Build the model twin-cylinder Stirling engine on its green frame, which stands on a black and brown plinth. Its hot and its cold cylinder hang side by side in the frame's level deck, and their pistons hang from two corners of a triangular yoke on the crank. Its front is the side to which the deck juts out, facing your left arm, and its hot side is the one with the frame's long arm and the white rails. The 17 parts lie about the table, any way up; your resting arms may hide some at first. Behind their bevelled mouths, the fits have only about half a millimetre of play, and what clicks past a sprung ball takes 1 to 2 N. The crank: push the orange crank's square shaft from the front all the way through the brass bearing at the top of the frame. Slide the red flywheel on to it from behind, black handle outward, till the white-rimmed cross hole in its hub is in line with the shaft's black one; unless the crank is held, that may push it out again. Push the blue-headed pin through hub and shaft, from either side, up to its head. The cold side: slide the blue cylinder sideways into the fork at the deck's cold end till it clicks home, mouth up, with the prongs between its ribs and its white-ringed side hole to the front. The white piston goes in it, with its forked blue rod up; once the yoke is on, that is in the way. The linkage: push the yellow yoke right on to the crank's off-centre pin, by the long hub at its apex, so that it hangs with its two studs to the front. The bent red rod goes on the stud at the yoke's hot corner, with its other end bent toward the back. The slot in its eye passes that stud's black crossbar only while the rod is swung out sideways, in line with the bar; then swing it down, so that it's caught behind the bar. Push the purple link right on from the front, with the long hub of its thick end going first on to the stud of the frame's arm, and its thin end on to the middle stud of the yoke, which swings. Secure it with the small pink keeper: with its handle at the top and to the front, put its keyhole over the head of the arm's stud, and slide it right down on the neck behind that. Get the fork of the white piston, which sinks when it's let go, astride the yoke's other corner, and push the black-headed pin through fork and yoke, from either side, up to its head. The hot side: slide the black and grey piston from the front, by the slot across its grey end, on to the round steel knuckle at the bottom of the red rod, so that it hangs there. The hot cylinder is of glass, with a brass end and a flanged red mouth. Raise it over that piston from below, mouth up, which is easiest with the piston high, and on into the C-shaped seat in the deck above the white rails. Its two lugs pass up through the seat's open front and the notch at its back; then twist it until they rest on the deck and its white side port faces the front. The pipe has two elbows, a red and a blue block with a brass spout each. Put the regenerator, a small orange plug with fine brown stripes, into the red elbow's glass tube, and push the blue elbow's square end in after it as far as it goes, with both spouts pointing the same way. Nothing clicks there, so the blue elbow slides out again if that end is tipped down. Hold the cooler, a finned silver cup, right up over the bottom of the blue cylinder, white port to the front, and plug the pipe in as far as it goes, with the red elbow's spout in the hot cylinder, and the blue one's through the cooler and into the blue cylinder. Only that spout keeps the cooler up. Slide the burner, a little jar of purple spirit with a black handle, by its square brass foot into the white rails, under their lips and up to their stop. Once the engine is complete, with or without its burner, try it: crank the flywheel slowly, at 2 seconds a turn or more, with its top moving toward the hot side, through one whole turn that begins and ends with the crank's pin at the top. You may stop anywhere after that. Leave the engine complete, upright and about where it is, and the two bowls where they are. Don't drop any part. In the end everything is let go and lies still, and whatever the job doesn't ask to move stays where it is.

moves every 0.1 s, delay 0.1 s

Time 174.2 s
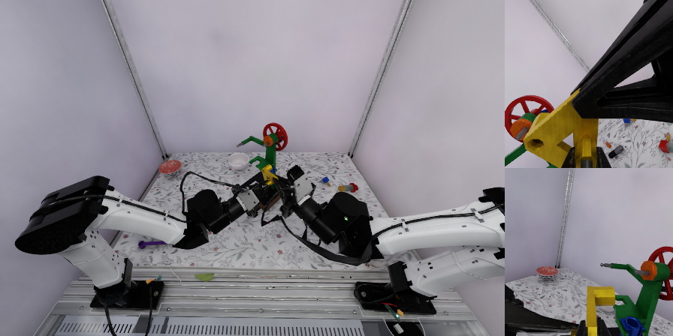C540 R511588344440485578579480557007 L511596346580483557555559440014

L500499499500500499487
hold
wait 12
R500500500500500501528
R500500500500500501528
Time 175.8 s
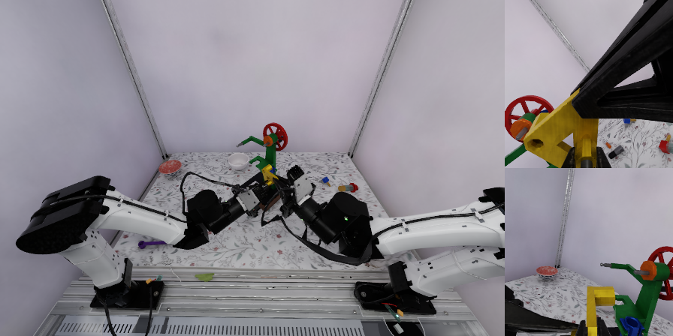C540 R511588344440485578579480557009 L511596346580483557555559440014

R500500500500500500524
hold
R499502500
R499502500
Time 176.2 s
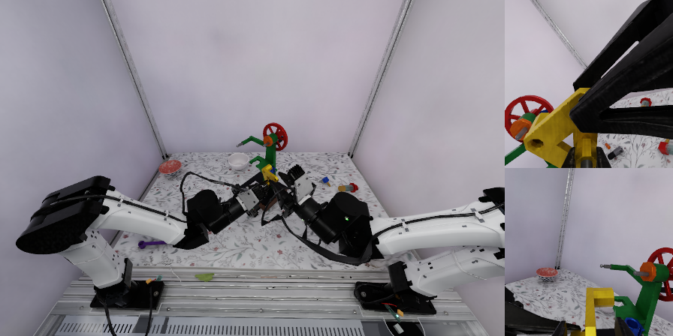C540 R512588344440484578579480557034 L511596346580483557555558440014

R503503496
R506504491
R513506483
R519510477
R528527483495502495500
R532539492490502493500
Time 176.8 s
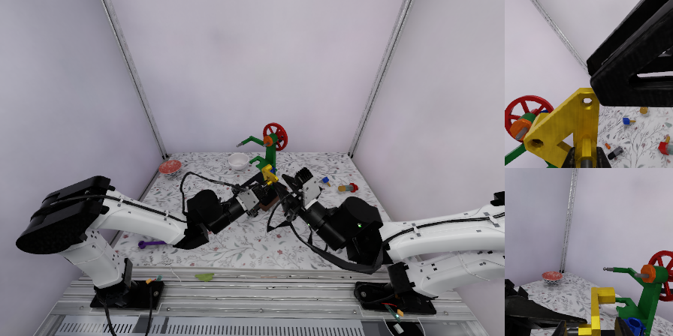C540 R514586337438482576579483559034 L511596346580483557555558440014

R526541501490503492500
R522549510486502490500 L496502506502499503490
R519557518482502489500 L493503511504498506490
R519562521481502487500 L491505514505497507490
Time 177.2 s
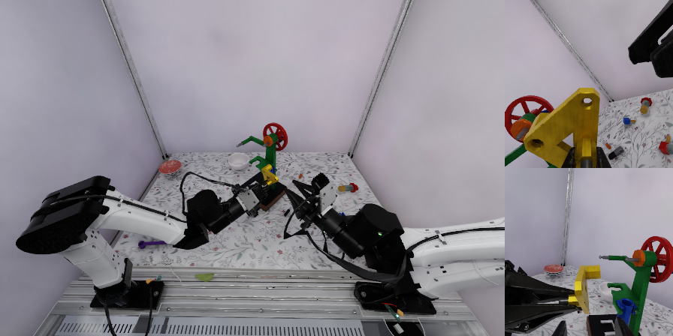C540 R522590336439488578579487560034 L511596346580483557555559441014

R520564521478500488500 L485508522507495511490
R519565518476498487500 L480510526508495515490
R516562515478497488500 L481511523507496515490
R518563513476497488500 L478511525508495517490
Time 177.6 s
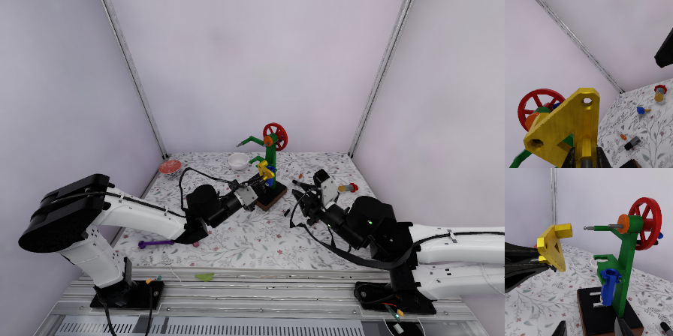C540 R530600344442504581581492558034 L507598354577485561554567448014

R519564513474497488500 L477510525510496518490
R516557510477497489500 L481510519508497516490
R519555509475497489500 L478512523509496518490
R519551508473496490500 L478512524510496519490
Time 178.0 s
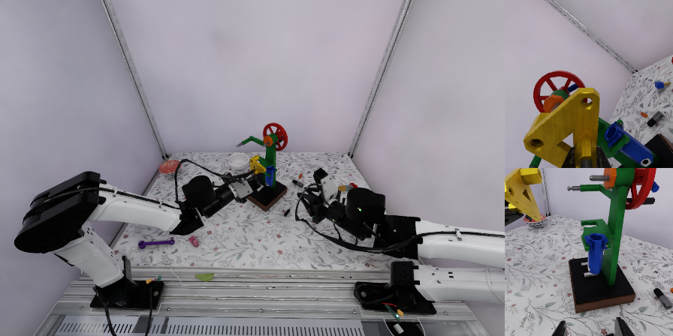C540 R536611350444523579581497558034 L501599363575490566547577458014

R516540506478497493500 L482510518508497516490
R516534506477498494500 L478510523508496517490
R515534505476496494500 L478510523509496518490
R512529504479497494500 L481507518507497514490
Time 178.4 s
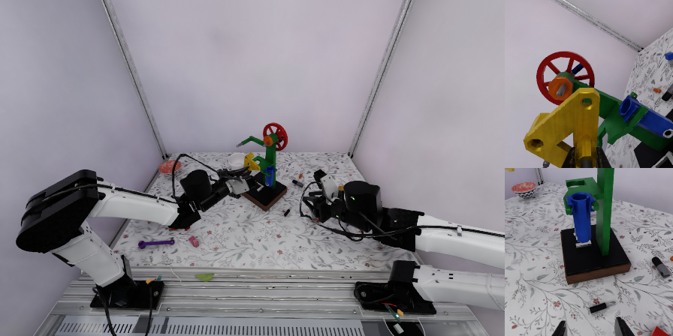C540 R542621353446541573581503559034 L495603370572496569537587467014

R518530506478498494500 L478506523508496515490
R517533502475497493500 L479506524510496517490
R514527501479497495500 L483504519508498514490
R519525503478498494500 L489501512505499509490
